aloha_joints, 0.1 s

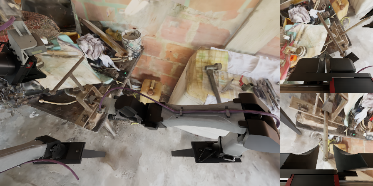R joints 75 112 79 0 13 -18, 190 105 71, 44 73 -53, 89 -25 38, 51. L joints -19 66 100 -81 4 36, 220 334 293, 61 -28 -74, -71 -61 -35, 0. Camera -24 -1 567, 52 -1 -85, -1 -100 0
[-0.337, 1.159, 1.742, -1.415, 0.069, 0.622, 0.00, 1.301, 1.962, 1.386, -0.007, 0.227, -0.315, 0.58]

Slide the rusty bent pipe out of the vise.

[-0.343, 1.155, 1.747, -1.413, 0.067, 0.633, 0.00, 1.313, 1.998, 1.403, 0.030, 0.250, -0.317, 0.58]
